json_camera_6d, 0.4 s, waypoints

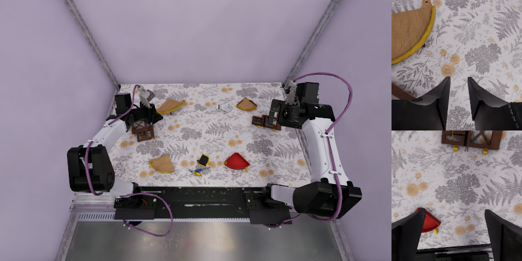R 365 -36 749, 6 -8 99, 98 17 -5, 83. L -184 -75 862, 69 -27 67, 71 45 -54, 25. Camera 858, -2 -51 -86
{"right": {"position": [0.365, -0.036, 0.749], "rotation": [0.167, -0.982, -0.087, 0.984, 0.171, -0.050], "gripper": 0.083}, "left": {"position": [-0.184, -0.075, 0.862], "rotation": [0.153, -0.853, -0.500, 0.710, 0.447, -0.545], "gripper": 0.025}}

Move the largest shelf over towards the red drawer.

{"right": {"position": [0.386, -0.046, 0.746], "rotation": [0.152, -0.985, -0.085, 0.980, 0.161, -0.116], "gripper": 0.083}, "left": {"position": [-0.178, -0.106, 0.904], "rotation": [0.278, -0.818, -0.503, 0.531, 0.567, -0.630], "gripper": 0.024}}
